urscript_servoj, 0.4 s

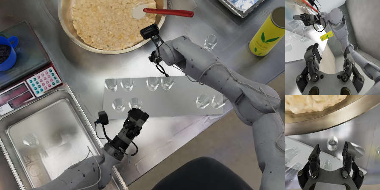R joints -17 -57 24 -60 -23 24 62, 627 -280 73, 43 0 -90, -1 -100 0, 75. L joints 170 72 -126 -96 -39 -51 52, 409 -75 217, 37 -91 18, -43 1 90, 76. Camera 194 53 1194, 27 -16 -95, -51 -86 0
servoj([-0.2906, -0.9904, 0.4256, -1.0411, -0.4052, 0.4203, 1.0788]) # right
rq_move(96) # right
servoj([2.9615, 1.2637, -2.1906, -1.6771, -0.6846, -0.8968, 0.9023]) # left
rq_move(95) # left

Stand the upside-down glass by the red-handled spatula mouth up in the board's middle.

servoj([-0.3141, -1.0070, 0.4257, -0.9993, -0.4030, 0.3978, 1.0453]) # right
rq_move(95) # right
rq_move(94) # left
